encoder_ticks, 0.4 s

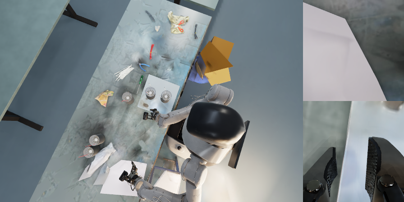R joints -79 -97 48 -83 -118 28 73, 375 -18 17, 53 -19 -83, 22 -91 35, 26. L joints 119 -43 -116 -98 39 -21 -26, 374 504 149, 75 -13 -65, -17 -98 0, 120. Camera 319 90 1424, 7 -14 -99, -92 -39 -1
1150,942,2589,1106,700,2371,2883,26,3399,1562,732,927,2496,1805,1747,120

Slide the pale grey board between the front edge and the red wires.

1133,943,2615,1095,681,2356,2879,26,3399,1562,732,927,2496,1805,1747,121
